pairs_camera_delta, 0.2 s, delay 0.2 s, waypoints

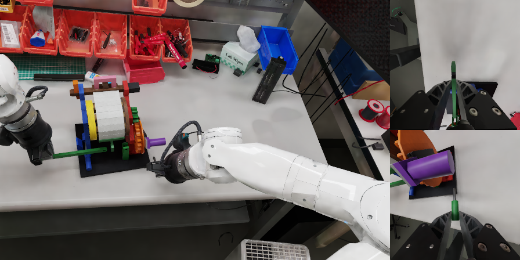R -93 120 895, -52 22 82, 85 10 51, 14. L -366 63 857, 7 54 84, -28 -80 54, 7. Camera 858, 18 -58 -79

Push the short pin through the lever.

R: position x=-47 y=+7 z=-27 rotation rx=+8.1 ry=+12.0 rz=-8.8 grip=-14 | L: position x=+0 y=+0 z=+0 rotation rx=+0.0 ry=-0.1 rz=-0.1 grip=-7
